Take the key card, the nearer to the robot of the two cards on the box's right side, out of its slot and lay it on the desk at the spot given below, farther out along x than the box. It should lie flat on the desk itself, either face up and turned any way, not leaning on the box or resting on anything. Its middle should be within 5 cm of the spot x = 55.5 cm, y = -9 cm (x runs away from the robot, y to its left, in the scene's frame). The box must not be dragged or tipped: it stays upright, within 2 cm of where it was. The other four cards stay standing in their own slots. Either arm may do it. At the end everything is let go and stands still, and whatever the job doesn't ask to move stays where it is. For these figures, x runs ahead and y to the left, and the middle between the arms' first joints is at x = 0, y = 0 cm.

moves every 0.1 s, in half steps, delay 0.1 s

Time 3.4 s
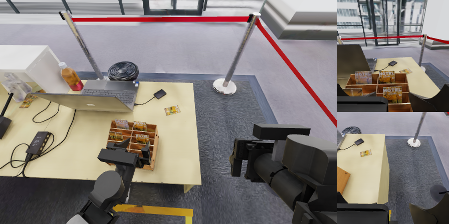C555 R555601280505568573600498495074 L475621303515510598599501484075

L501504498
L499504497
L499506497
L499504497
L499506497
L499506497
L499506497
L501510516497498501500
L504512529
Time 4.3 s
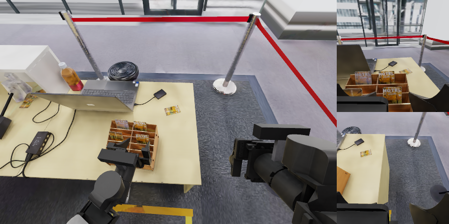C555 R555601280505568573600498495074 L475621303515510598599501484075

L504512539496496499500
L507498543498496499500
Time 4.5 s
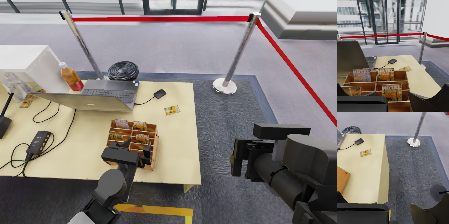C555 R555601280505568573600498495074 L475624304515512598599502484075

L506484541
L502488536499496497500
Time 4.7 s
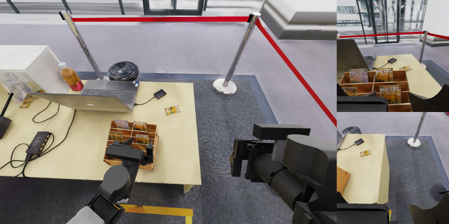C555 R555601280505568573600498495074 L477626306515513598599503484075

L498496530
L498498528
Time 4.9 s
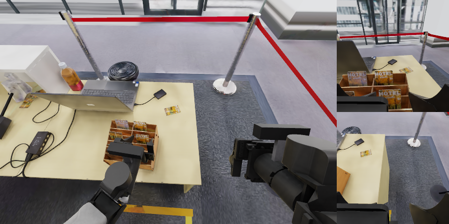C555 R555601280505568573600498495074 L477625308515513598599503485075

L497502525494496498500
L497504525494496498500
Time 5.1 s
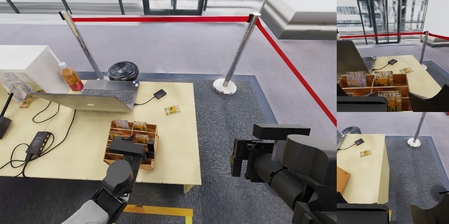C555 R555601280505568573600498495074 L477626309514513598599503485075

L498504521494496498500
L496506517494498498500
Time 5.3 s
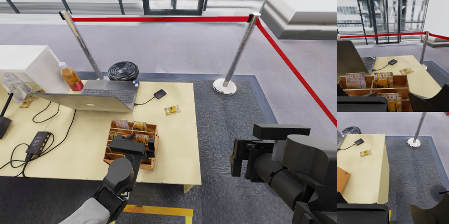C555 R555601280505568573600498495074 L478626311514513598599503486075

L494506513494498498500
L495502511494498498500
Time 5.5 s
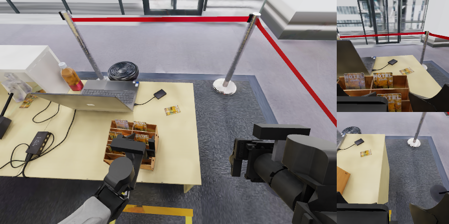C555 R555601280505568573600498495074 L478626311514513598599503486075

L496502509494498498500
L498500511494498498500
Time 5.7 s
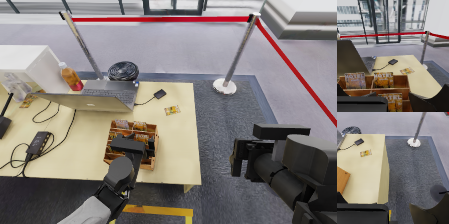C555 R555601280505568573600498495074 L477626311513514598599503486075

L497502508
L498504503
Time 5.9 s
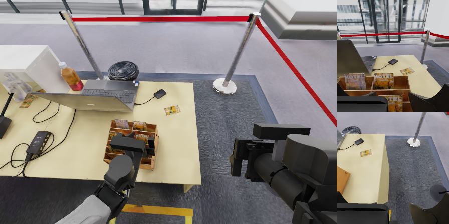C555 R555601280505568573600498495074 L477626312513514598599502487075

L500508500
L501506498
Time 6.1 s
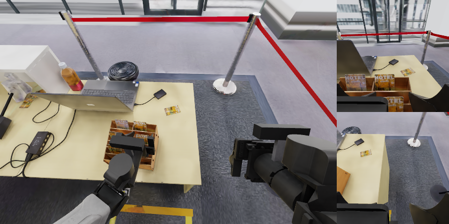C555 R555601280505568573600498495074 L477626313512515598599502487075

hold
hold
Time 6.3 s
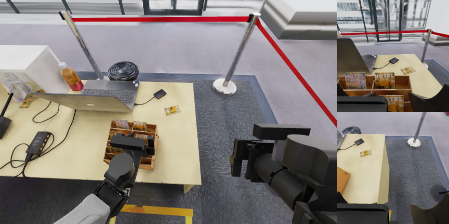C555 R555601280505568573600498495074 L477627312512517598599502487075

L502496501
L502496501
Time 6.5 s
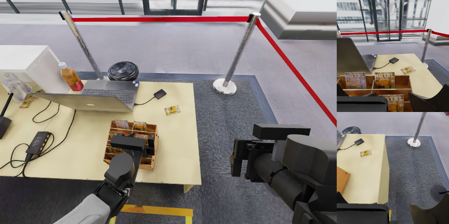C555 R555601280505568573600498495074 L477627312512517598599502487075

L502496501
L502496501
L502496501
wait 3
L500496500501500498495
L500496500501500498495
L500496500501500498490
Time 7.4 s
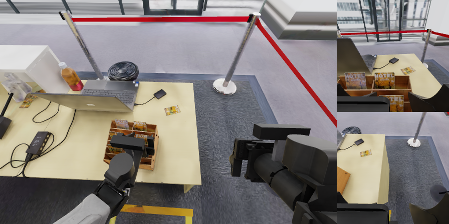C555 R555601280505568573600498495074 L477627312512517598599502487069

L500496500501500498490
L499496502501500498495
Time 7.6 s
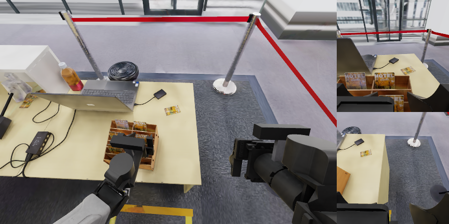C555 R555601280505568573600498495074 L477627312512517598599502487060

L500496500501500498490
L502496501501500498490
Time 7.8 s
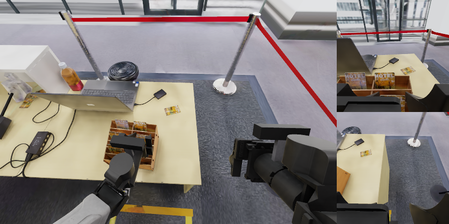C555 R555601280505568573600498495074 L477627312512517598599502487056

L502496501500500500490
L501482498500500500490
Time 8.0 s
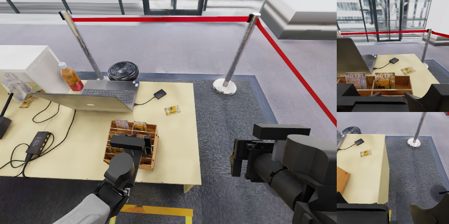C555 R555601280505568573600498495074 L476627313512517598599502488051

L501468498500500500495
L499444497500500500495
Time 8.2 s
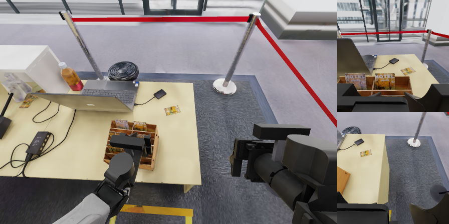C555 R555601280505568573600498495074 L477626313512516598599502488051

L499416497500500500495
L498392499503500499505
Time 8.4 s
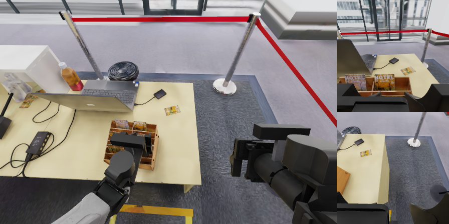C555 R555601280505568573600498495074 L477626313512518598599502488051

L498386499
L496428495
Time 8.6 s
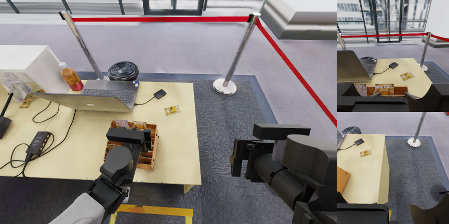C555 R555601280505568573600498495074 L478615314512514598599501488051

L492476490492500504500
L491510484490500508500
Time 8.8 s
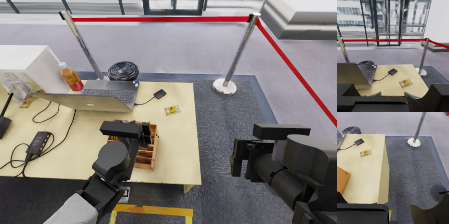C555 R555601280505568573600498495074 L478607315512511599599499488051

L491518484490500508500
L492508487494500505500
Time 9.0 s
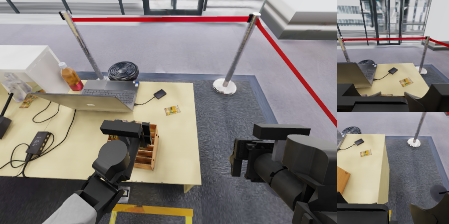C555 R555601280505568573600498495074 L478608315512513598599500488051

L492506487495500504500
L492502490
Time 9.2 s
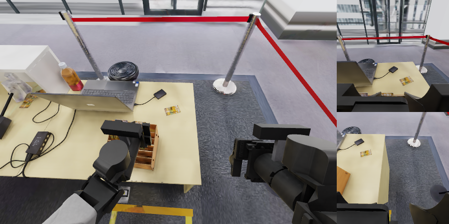C555 R555601280505568573600498495074 L478609315512515598599501488051

L494496491
L495496494
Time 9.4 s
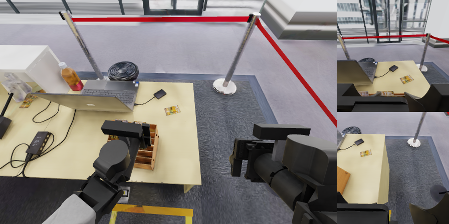C555 R555601280505568573600498495074 L477609314512516598599501488051

L496500495
L498506496
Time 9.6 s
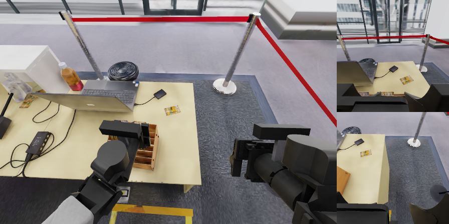C555 R555601280505568573600498495074 L477608314512515598599501488051

L498510499
L498512499
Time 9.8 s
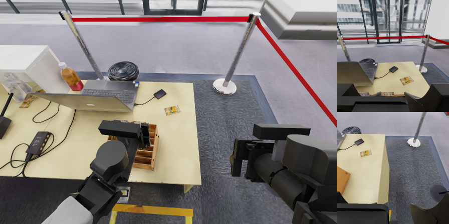C555 R555601280505568573600498495074 L477607314512515598599501488051

L498510499
L498508499
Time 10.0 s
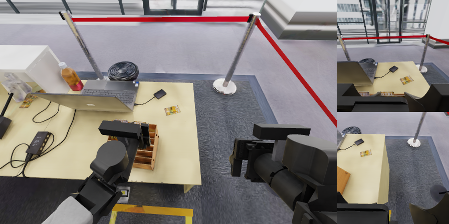C555 R555601280505568573600498495074 L477608314512515598599501488051

hold
hold
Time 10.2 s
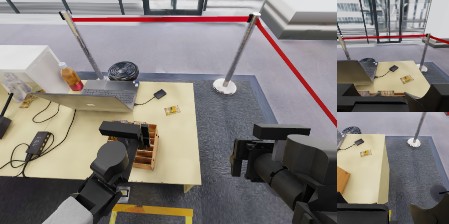C555 R555601280505568573600498495074 L477608313512516598599501488051

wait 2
L530500499494502501500
L561500496489504502500
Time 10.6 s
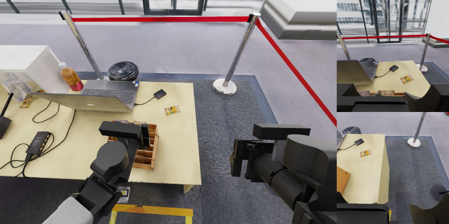C555 R555601280505568573600498495074 L477609313512516598599501488051

L575498496489506502500
L593494506487504501500
